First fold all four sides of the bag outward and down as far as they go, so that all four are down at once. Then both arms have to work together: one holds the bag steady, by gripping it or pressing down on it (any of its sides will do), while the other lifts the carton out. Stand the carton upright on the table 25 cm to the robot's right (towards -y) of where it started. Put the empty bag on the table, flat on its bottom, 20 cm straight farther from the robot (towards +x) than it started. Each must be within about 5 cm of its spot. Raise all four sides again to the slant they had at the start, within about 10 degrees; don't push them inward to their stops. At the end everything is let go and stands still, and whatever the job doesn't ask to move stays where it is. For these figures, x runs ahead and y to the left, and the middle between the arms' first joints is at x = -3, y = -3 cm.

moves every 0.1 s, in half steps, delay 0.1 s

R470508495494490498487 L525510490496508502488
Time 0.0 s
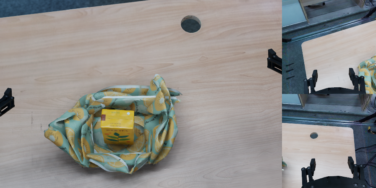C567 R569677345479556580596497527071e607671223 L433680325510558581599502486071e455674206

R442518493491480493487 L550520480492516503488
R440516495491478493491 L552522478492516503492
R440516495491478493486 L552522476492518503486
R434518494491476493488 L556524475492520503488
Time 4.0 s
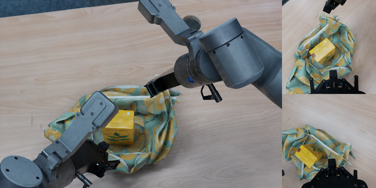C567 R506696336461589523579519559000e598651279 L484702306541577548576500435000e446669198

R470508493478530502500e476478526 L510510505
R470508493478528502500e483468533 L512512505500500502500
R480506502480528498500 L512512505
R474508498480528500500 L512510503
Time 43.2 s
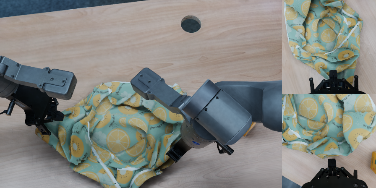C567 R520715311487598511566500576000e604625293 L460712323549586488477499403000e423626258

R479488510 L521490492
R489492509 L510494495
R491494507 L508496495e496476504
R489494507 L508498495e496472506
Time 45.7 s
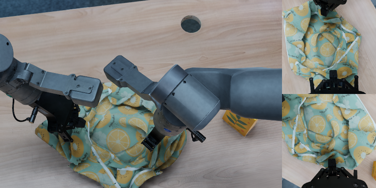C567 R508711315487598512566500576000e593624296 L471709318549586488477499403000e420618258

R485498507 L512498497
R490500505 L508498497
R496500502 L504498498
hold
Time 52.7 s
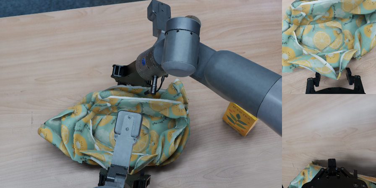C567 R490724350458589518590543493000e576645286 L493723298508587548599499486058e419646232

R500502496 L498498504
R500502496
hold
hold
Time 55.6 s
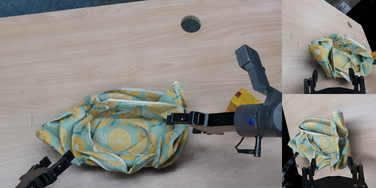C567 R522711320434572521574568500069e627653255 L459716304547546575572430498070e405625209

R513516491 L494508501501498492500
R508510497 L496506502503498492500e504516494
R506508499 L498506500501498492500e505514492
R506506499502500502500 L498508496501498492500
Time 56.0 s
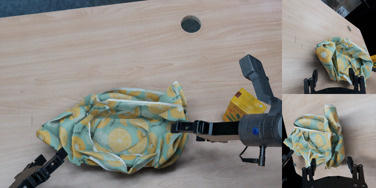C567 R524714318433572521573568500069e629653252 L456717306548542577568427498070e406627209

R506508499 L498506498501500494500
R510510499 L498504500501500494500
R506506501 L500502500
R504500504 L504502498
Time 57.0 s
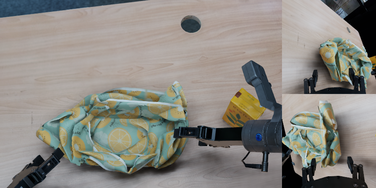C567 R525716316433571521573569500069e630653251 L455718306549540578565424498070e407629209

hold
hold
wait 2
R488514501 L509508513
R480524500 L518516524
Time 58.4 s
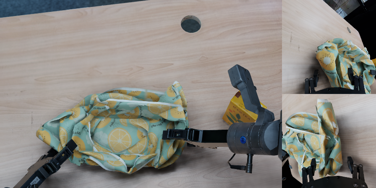C567 R520723317432570522572569502069e624657252 L461722312549539578564423498065e410636213

R490508503 L505504514
R494504501 L503502510
R496502500500500500495 L499500506500500502495
R498500500500500500495 L498500504500500502495
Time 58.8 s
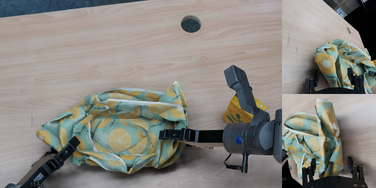C567 R518724318432570522572569502069e623658253 L462723314549539578564423498064e410638214

R498500500498500500494 L498498504500500500494
R498500500498500500494 L498498504500500500494
R498500500500500500494 L498498504502500502494
R500500498500500500494 L498498502502500500494
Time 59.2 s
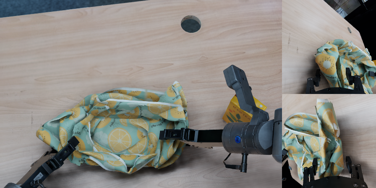C567 R518724318433571522572569502062e623658253 L462723314549539578564423498056e410638214

R500500498500500500494 L498500502500500500494
R500500500500500500494 L498502500500500500494
R498500500500500500494 L500500500500498500494
R500500500500500500494 L500500500500498500494
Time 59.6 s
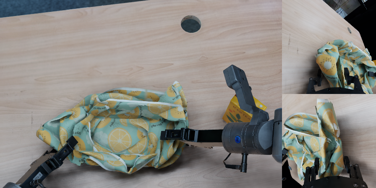C567 R518725318433571522573569502054e623658253 L462723314549539578565424497049e410638214

R500500500500500500494 L502500500500500500494
R500500500500500500494 L502500498500500500494
R500500500500500500494 L502500498500500500494
R500500500500500500494 L500500500500500500494
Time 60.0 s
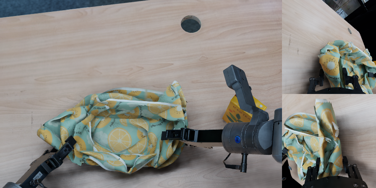C567 R518724318433571522573569502048e623658253 L462723314549539578565424498041e410638214

R500500500500500500494 L500500500500500500494
R500500500500500500494 L500500500500500500494
R500500500500500500494 L500500500500500500494
R500500500500500500495 L500500500500500500494
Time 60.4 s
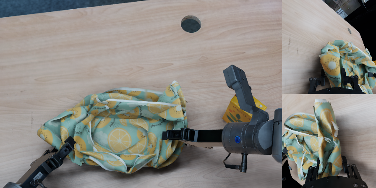C567 R518724318433571522572569502045e623658253 L462723314549539578565424498035e410638214

R500500500500500500507 L500500500500500500494
L500500500500500500494
L500500500500500500495
L500500500500500500495
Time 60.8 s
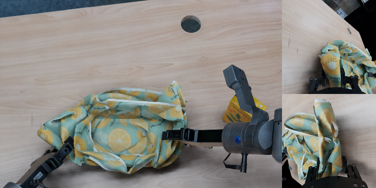C567 R518724318432570522572569502045e623658253 L462723314549539578564424498032e410638214

L500500500500500500507
hold
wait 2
R492496527499502490500 L497498530499502508500
R483494555500502482500 L495496560501502514500
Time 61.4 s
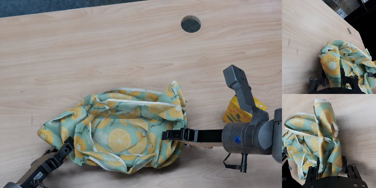C567 R518724319433571522573568501045e622658254 L462723315549539578565424497032e411638215

R486494547501500486500 L496494550501500510500
R488494547499500486500 L496494550501500510500
R485496557500502480500 L493496564501502516500
R488496549501502484500 L494496552501502512500
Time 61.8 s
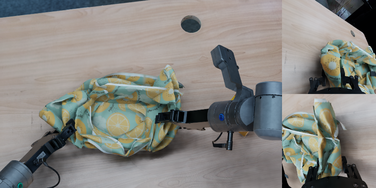C567 R515723328442579522581559500045e614659262 L462722326546543578571430496032e412640219

R488496547501502490500 L490496551501500508500
R489498559499502490500 L487498563499500508500
R491498553499502490500 L487496555499500508500
R491498555501502492500e453494530 L485496557501500506500e520520528
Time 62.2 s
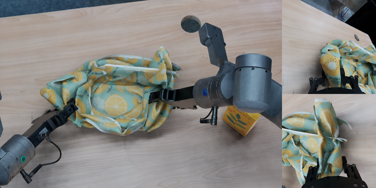C567 R512722339449583522585553499044e604657270 L461721336545546577575434496032e414642226

R491500563501502494500e447490534 L484498567502502504500e527524536
R493498556 L485498559
R495498556501502494500 L485496557502500504500
R493498560501502494500 L485498559
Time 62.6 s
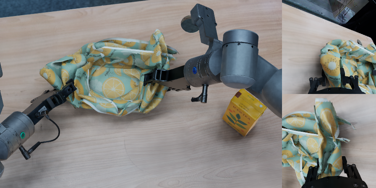C567 R509722349452585522587550498044e595655276 L459721348545546577576436494032e419645233

R495496558 L485496557499500506500
R499498534 L489496533
R500500526500502496500 L492498527
R498502528 L490502529
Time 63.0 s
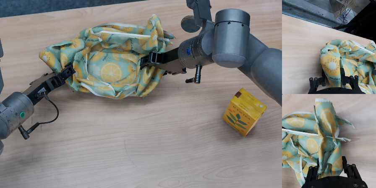C567 R508722358454586523588548497044e588651281 L458720356544547576578437494032e422646240

R498498528 L490498529502500502500
R500498522500500496500 L490498523
R500500518 L490498519
R500500518 L491498517500500504500
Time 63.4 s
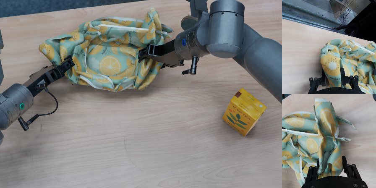C567 R507721362455586523588547497044e583648284 L458721361544547576578438493032e425647244

R501502516 L493498517
R503500516500502496500 L493498517
R503500516 L491500517
R503500510 L493500511
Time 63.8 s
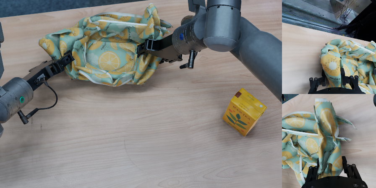C567 R506721365456587523589546496044e580646286 L457721364544548576578438493032e427647246

R504502504 L494498503
R504502500 L494498501
R504502500 L494500501
L492500501
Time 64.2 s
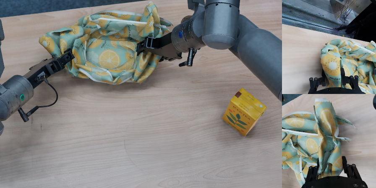C567 R506721366457587524589545496044e579645286 L457720365544548576579439493032e428647247

R504502500 L492500501
L494500501
L496500500
L496500500
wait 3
R502500502500500500526 L498500500500500500528
R502500502500500500526 L498500500500500500528
R498498500500500502518 L502498500500500500519
R492496499 L508498501500502500505
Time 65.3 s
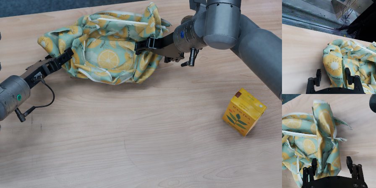C567 R507722366458587524590544496067e579645286 L455721365543548576579439494056e427647247

R494498499 L508498501
R494498498 L506498501
R496498498 L504500500
R509474493 L490486477500500500510
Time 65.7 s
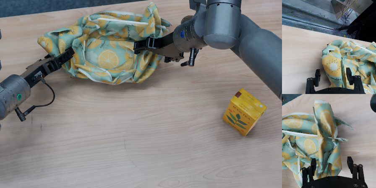C567 R507722366457587524589545496069e580645286 L455720365543548576579440493059e427646246

R523450488 L478472454500500500510
R525452490 L472476453500500500506
R527440488 L472460447
R532420483 L471440435
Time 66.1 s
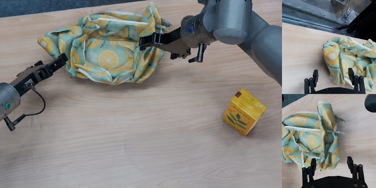C567 R511713364457587523589545496069e587646285 L452715358543548576579440493068e419642239

R535406485 L464428427
R533404485 L468426425
R521442492 L482456454
R508480501 L493488483e494496479
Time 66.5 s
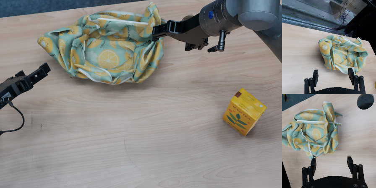C567 R517696361457587523589545496069e596646284 L446702345543548576579440493068e410633225

L502502496e502508494
hold
hold
hold
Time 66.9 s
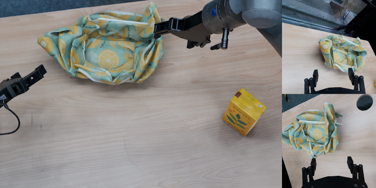C567 R517695361457587524589545497069e597646284 L445701343543548576579440493068e409632223

hold
hold
hold
hold
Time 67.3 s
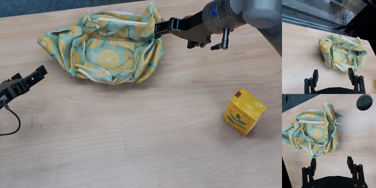C567 R517695361457587524589545496069e597646284 L445701343543548576579440493068e409633223

hold
hold
hold
hold
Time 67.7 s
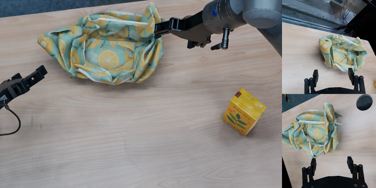C567 R517695361457587524589545496069e597646284 L445701343543548576579440493068e409633223

hold
hold
hold
hold
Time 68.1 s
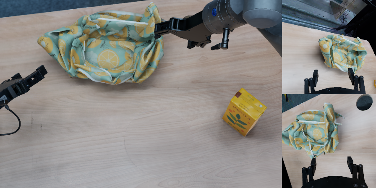C567 R517695361457587524589545496069e597646284 L445701343543548576579440493068e409633223

done
